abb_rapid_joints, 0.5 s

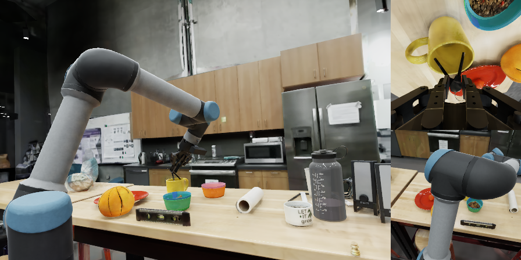R joints -201 -68 86 -91 -57 77, 624 50 152, -4 59 -81, -97 17 17, 20. Camera -287 -539 274, 89 45 5, 46 -89 -8
MoveAbsJ [-200.6,-68.0,86.4,-91.4,-57.5,77.3], vmax, fine, tool0;
g_MoveTo 19.7;

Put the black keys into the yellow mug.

MoveAbsJ [-200.8,-65.8,91.1,-98.1,-57.5,77.1], vmax, fine, tool0;
g_MoveTo 3.8;
